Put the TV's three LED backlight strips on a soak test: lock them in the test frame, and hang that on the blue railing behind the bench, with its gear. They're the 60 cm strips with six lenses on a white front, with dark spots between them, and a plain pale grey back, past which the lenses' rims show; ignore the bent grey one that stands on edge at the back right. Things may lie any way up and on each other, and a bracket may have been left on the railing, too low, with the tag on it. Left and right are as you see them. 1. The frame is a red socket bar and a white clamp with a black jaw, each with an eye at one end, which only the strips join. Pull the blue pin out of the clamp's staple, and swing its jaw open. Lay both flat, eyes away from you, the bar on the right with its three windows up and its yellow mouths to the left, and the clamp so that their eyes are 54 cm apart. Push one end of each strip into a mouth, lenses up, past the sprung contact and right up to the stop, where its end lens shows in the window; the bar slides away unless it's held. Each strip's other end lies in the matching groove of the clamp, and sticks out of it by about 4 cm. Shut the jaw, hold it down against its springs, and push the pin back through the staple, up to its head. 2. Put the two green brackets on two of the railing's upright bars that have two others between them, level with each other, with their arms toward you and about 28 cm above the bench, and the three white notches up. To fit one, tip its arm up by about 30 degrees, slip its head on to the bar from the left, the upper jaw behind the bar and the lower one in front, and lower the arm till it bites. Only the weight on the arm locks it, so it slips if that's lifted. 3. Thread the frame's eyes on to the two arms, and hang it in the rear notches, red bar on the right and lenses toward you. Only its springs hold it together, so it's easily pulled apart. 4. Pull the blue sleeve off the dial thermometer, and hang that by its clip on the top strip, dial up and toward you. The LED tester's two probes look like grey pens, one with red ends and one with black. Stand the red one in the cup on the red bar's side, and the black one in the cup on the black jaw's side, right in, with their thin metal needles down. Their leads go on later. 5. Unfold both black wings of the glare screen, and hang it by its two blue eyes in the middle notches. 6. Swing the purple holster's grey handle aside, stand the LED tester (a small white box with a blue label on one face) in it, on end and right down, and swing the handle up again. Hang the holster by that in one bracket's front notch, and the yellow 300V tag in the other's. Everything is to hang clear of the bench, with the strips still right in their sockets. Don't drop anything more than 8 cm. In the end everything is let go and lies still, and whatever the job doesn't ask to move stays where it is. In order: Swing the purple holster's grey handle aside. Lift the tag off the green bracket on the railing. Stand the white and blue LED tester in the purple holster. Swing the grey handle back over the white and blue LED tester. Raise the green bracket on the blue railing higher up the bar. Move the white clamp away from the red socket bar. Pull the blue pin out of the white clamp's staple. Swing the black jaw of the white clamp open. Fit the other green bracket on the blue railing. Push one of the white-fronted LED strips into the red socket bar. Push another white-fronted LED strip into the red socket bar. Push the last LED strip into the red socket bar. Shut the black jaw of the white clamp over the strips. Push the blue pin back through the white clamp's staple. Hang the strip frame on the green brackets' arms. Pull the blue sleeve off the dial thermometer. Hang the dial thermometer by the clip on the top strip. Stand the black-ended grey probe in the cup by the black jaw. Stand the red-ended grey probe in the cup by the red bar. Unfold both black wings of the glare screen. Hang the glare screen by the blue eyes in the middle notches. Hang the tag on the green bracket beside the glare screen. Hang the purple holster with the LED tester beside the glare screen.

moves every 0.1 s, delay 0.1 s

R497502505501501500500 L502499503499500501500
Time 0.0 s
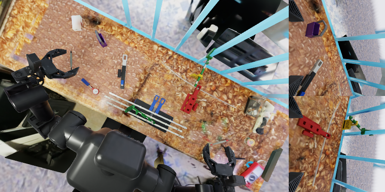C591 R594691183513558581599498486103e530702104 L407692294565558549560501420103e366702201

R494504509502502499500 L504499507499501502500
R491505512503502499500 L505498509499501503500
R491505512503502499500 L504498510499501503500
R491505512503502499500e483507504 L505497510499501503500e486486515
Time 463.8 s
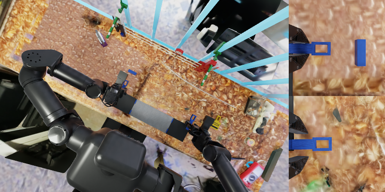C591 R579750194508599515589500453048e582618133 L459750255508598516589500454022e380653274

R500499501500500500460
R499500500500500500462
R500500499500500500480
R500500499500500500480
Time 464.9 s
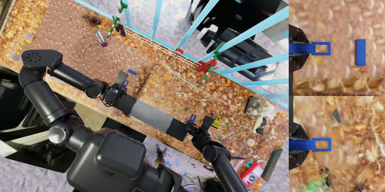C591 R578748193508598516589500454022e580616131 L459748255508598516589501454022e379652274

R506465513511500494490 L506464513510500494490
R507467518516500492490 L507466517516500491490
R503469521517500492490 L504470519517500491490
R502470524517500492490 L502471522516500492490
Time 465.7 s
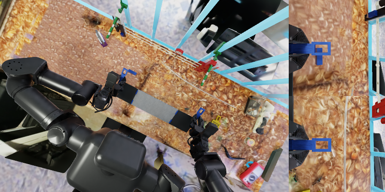C591 R581723214529578556589500454022e573611120 L461723275528578556589501454022e363652261

R492476538517500493490 L492475537517499492490
R490476539518500493490 L491475537517499491490
R487478536518500493490 L488477535516499492490
R486479534517499493490 L486478533516499492490
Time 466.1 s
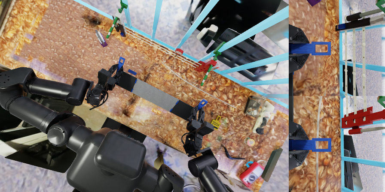C591 R578713229538557573589500454022e578626118 L459712290537557573589501454022e352654247

R484480531517499493490 L484480528516499492490
R484480528517499493490 L483481525516499492490
R482482522517500493490 L482483519515499492490
R482482519517500493490 L482483516516499491490e491506471
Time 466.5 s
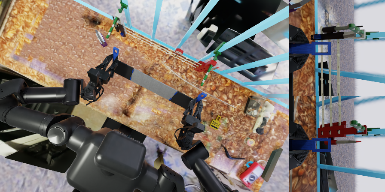C591 R573703240543532584589500454022e581647117 L453702301543532585589502455022e346656234

R483486516516499494490 L483486513515499492490e495508480
R485486514516500493490 L485486512516500492490
R489487512517500493490 L489485511516500492490
R491490512517500493490 L492488510516500492490
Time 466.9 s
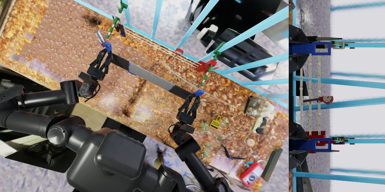C591 R567696246545508589589500455022e578665118 L447695306544509589590501456022e345658229

R496492510516500493490 L498489509517501492490
R499494509516500493490 L501491509517501492490
R502498505510501497490 L504494506511502496490
R501501502503501500490 L505494505505502499490e504505506
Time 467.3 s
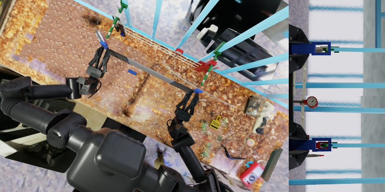C591 R566693250544483588590501455022e573680120 L445692309544484589590501456022e350661240

R500498500 L503495502
R500498500 L502498500
L501498499
L501498499
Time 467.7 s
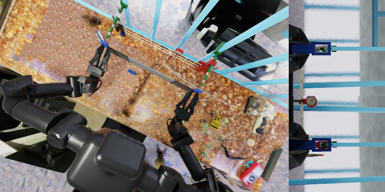C591 R566693250544483588589501455022e572682120 L446692310544483588590501456022e350662241

L501499499
L501499499
L501499499
L501499499
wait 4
R501499503 L503499502
R502499505 L504500504
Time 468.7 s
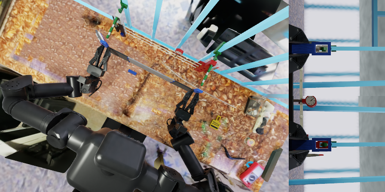C591 R566692250544482588589501455022e572682120 L446691310544483588590501456022e350663241

R503500507 L504500506
R503500507 L504499506
R503500507 L504499507
R503499507 L505499507e500510495
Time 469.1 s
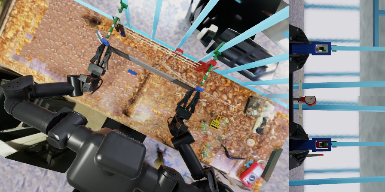C591 R567693252544482588589501455022e572683121 L447692312544483588590501455022e351664241

R503499508 L504499507e500510495
R503499509 L504499507
R504500509 L504499507
R504500508 L505499507
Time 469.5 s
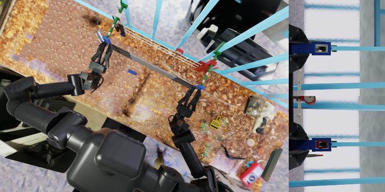C591 R569692255544482588589501455022e572685123 L449691315544483588590501456022e351668239

R503500508 L505499507
R503500508 L504500507
R503499508 L504499508
R503499509 L504499508
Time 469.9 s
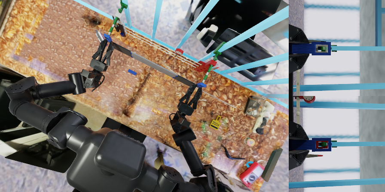C591 R570692258544482588589501455022e571686125 L450692318544483588590501455022e352670239

R505499511 L506499510
R506500513 L507500512
R504499509 L505499508
R503499509 L504499508
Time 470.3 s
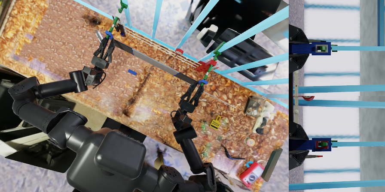C591 R572692261544482588589501455022e571688127 L452691321544483588590501455022e353673238

R504500510 L505500509
R504500509 L505499508
R504500509 L504499507
R504500509 L504500508
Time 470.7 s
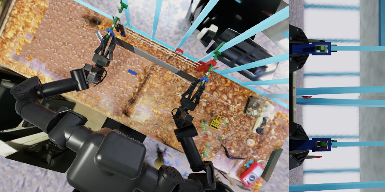C591 R574692265544482588589501455022e570689129 L454691325544483588590501455022e354676238

R504500509 L505500508e504511497
R502500507e496507503 L504500506e503509497
R502500507e495507502 L502500505
R502501506 L503500505
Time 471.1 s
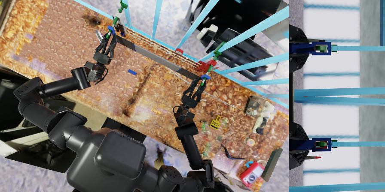C591 R575692268544482588589501455022e570691130 L455691327544483588590501456022e355679238

R502501506 L504501505
R502501506 L503501505
R502500506 L503500505
R501501504 L502501503
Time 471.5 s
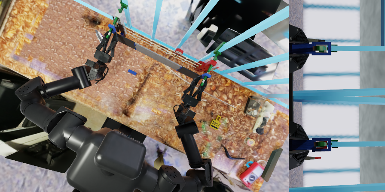C591 R576692269544482588589501455022e569692131 L456691329544483588590501455022e356680238

R501501504 L502501502
R501502504 L502502503
R501502504 L502502503
R501502504 L502502503
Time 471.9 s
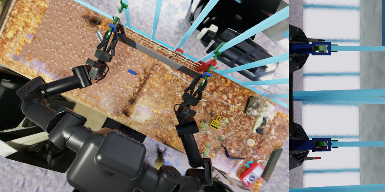C591 R577692270544482588589501455022e569693132 L457691330544483588589501455022e357681238

R501502504 L502502503
R501502504 L502502502
R501502503 L501502502
R500502503 L501502502
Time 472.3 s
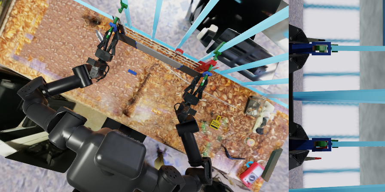C591 R577693271544482588589501455022e569694133 L457692331544483588589501455022e357682238

R500502502 L501503501
R500503501 L501503500
R499504501 L500504500
R499504501 L500504500
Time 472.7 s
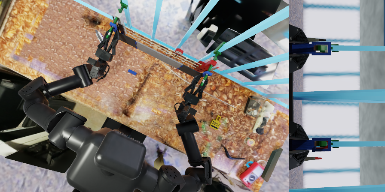C591 R577693272544482588589501455022e568694133 L457692332544483588589501455022e358683238

R499504501 L500504500
R499504501 L501503500
R499504500 L501504500
R499504500 L501503500
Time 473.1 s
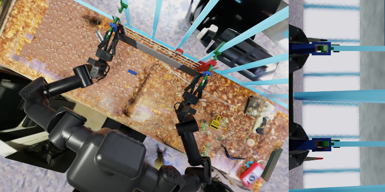C591 R578694272544482588589501455022e568694134 L457693332544483588590501455022e358683238

R499503500 L500503500
R499502501
R499502501
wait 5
R499500500500500500518 L500500499500500500517
R499500500500500500518 L500500499500500500517
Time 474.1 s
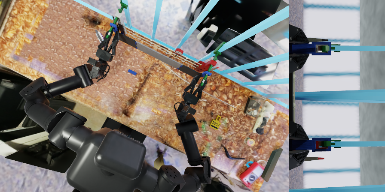C591 R577695272544482588589501455022e568695134 L457694332544483588589501455022e358684238

R500500500500500500515 L500500500500500500515
R501500500500500500506 L500499501500499500506
hold
L499498501
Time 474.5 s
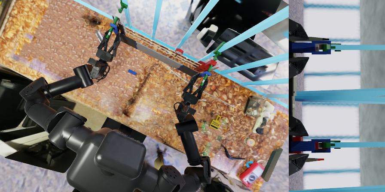C591 R577695272544482588590502456038e568695134 L458694331544483588589502455037e358684238

R502501499 L499498501
R502501499 L499499501
R502501500 L499499501
R502501500 L498499501
R502501499 L498498502
L498499502
L499498502
L499498502
L498498502
L498499501
L498499501
L498499501
L499498502
L499498502
L499498501
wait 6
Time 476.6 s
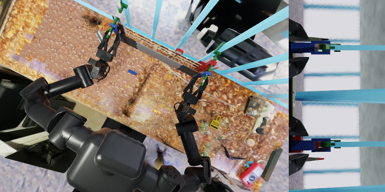C591 R577695272544482588590502456038e568694133 L457694331544483588590501456037e358684237

hold
R497501495 L498501497
R495502490 L497501494
R492502487 L496502492
R491503487 L496502492
R491504487 L496503492
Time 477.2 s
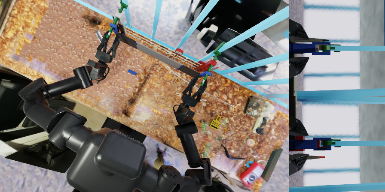C591 R576695267545482588589501455038e568693130 L456694329544483588590501456037e357683237

R491504487 L497502491
R491503487 L497502491
R491503487 L497502492
R492503487 L496502492
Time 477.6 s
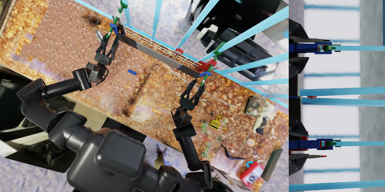C591 R573696262545482588589501455038e568691127 L454695326544483588590501456037e355681236

R493504487499499500500 L496502492
R493504486 L496502492
R493503486499500501500e497496488 L496502492
R493504486e497496488 L497502491e497500492
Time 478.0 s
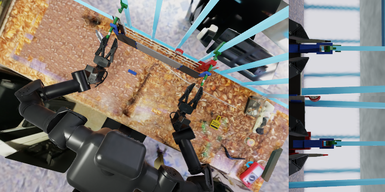C591 R571698257544483588589501455038e568689123 L453696323544483588590501456037e354680235

R494503486499500501500 L497502491e497501492
R494503486 L495504491
R493502487499499500500 L496503493
R498504488496499502500 L496503492
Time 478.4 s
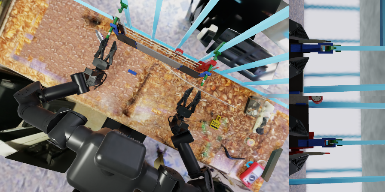C591 R569699252545484588589501455038e569686120 L451696320544483588590501456037e353679233

R503505488495500503500 L495502490
R505504488494500502500 L495503489
R505505488494499503500 L495503489
R505504487494499503500 L495503489
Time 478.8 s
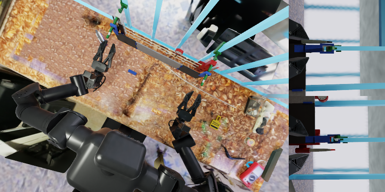C591 R571701247545493589589501455038e572679117 L450697316544483588590501456037e352677232

R504503488495500502500 L495503489
R505503489495500502520e507478494 L493505492499502501500
R506504489494499503520 L491507495498502502500
R507505489493499503515 L490509496497502503500e494487499
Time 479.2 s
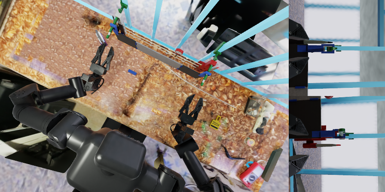C591 R574703242545504589589501455052e576668115 L447698313545484588589501455037e350674231

R506504489494499503505 L490509496497502502500e495487498
R506504489494500503500 L490509495497502502500
R505504492495500502500 L492508496498502503500
R505503492495499502528 L493508498498502503517
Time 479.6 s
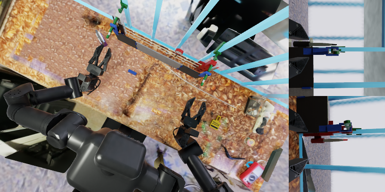C591 R577705238545513588589501454057e579656116 L443700312548488587588502452037e348668232

R506504491494499503528 L491510500498503503517
R506505490494499503521 L491510501497503503513
R506506489494500503508 L490511501497502503505
R507507489493500503500 L491510500497503503500
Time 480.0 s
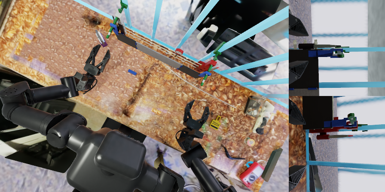C591 R580707234544521587589501455084e581647117 L440703312551492586586503449053e347664233

R504504492495499503500 L492509500498502502500
R505504492495499502500 L492508501498502502538
R506506490494500503500 L492509502497503503538
R507506490493500503500 L490509502497502503528e496496490
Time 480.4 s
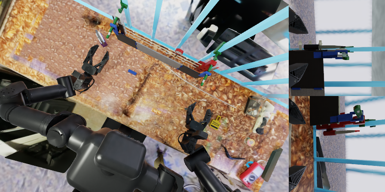C591 R584710230543531585589501454085e582635121 L438706313555496584584504445081e346661232

R507506490493499503500 L489511501498502503511
R508504490494499503500 L489510503498502503500
R506502492496500502500 L491506503
R506503493496500502500e498480511 L492507502498502502500
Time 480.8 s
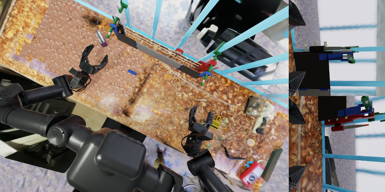C591 R587712226541540582589501455085e581625125 L434709314557501582582505443091e345659230

R507505492494500503500e497477513 L491509503497503502500
R508506490493499503500 L489508504498503502500
R508505490494499503500 L490509503498503502500
R509504490494500503500 L490509503498502502500
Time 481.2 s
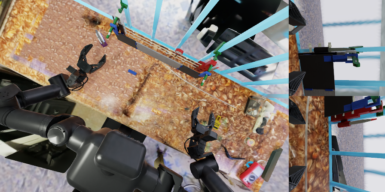C591 R590715222539549578589501455085e580617129 L431712315561505579579505438091e345658229

R506502493496500502500 L492506502
R506502494496500502500 L492506503499502502500
R508505491494500503500 L492508503498503502500
R509505491493500502500 L490509505498503502500
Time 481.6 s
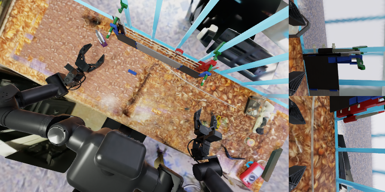C591 R593717219537557574589501454085e578610132 L429715316564508577577505436091e344657229

R509505491493500502500 L491509504498503502500
R508504492494499503500 L491508504498503503500
R506501495496499502500 L494506503499503502500
R508502494496500501500 L492507503499502502500
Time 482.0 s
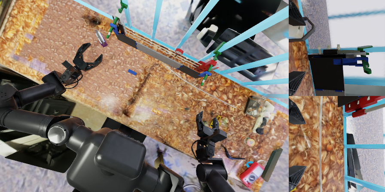C591 R596719216534564568589501455085e575604135 L426718317567512573573505432091e344656229

R509505492495500502500 L493508503498503501500
R510504492494500503500 L492509504498503502500
R511504492494499503500 L492508505499504502500
R511503493494499502500 L492509505499504502500
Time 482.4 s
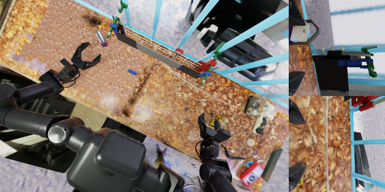C591 R599721212531571563589501454085e573601136 L424720318570514570571505429091e345655230

R509502494495500501500 L494507504
R508502495496500501500 L495506503499502501500e500502500
R509504494495500502500 L494507504498504501500e501503500
R511505492494499503500 L491508506498504502500
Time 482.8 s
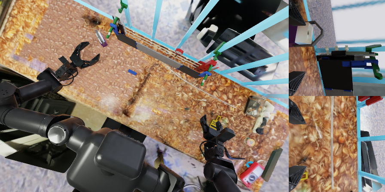C591 R602723209529577557589501454085e571597139 L422723320573517567567504426091e345656232

R510506492494499503500 L492508506499503502500
R512506491493500502500 L493508506499503501500
R508504494495500502500 L495506504499503501500
R508504495496499502500e500500501 L495507504499503501500
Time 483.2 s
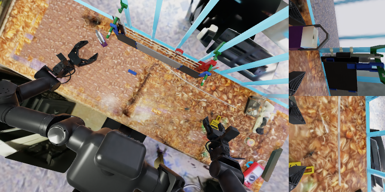C591 R606726205525583550589501454085e570596142 L419727322575520563563504423091e346656234

R508507493494500503500e501501502 L495508505499504501500
R511506493494500503500 L495509505499504501500
R510506494494499502500 L495508506499504501500
R511507491494500502500 L495508505499504502500
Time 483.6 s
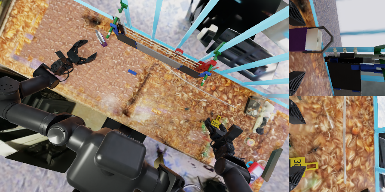C591 R610729202521588542589500455085e570596144 L416730323579522558559502419091e348657239

R508506493495500502500 L496506505500503502500
R509506494495500502500 L496506505500503501500
R509507493495500503500 L497508505499504500500
R510508492494500503500 L498510505499505501500
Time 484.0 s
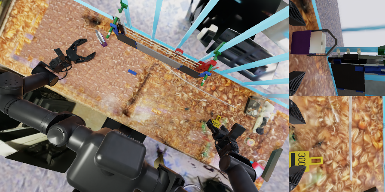C591 R612731199518591537589500454085e571596148 L414732325580522555556502418091e351657244

R510508492494500503500 L500511503499506502500e525498538
R509508493494499502500 L501516499497506503500e518503523
R509507493495499502500 L497516499497505503500
R505505496497500502500 L498508500499503501500
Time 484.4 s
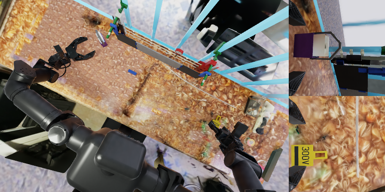C591 R616735196514595528589500455085e572598153 L413735328583524550551501414091e359657257

R505505497497500501500 L501506500
R504507497497500501500 L501506501499502501500
R505507497497500501500 L501505502
R504507497 L501504503500502501500
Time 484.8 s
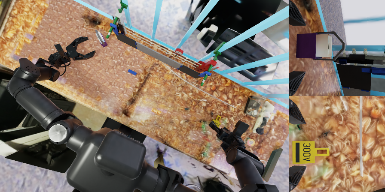C591 R618737194512596524589500455085e574600155 L413737329584525548549501413091e362659259

R504506498498500501500e505507501 L501504502
R503506498498500502500 L501504502
R504505499 L501504501500502500500
R503505498498500501500 L501503501
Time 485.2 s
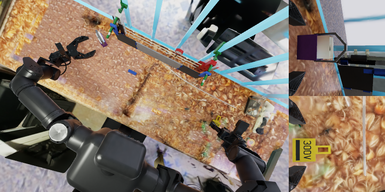C591 R620739194511597522589500455085e575602157 L414739330585525546547500412091e364660260

R502505497 L501503501
R503503499 L501503501
R502503499499500501500 L501502501e498503498
R502503499 L501501501500501500500e498502497
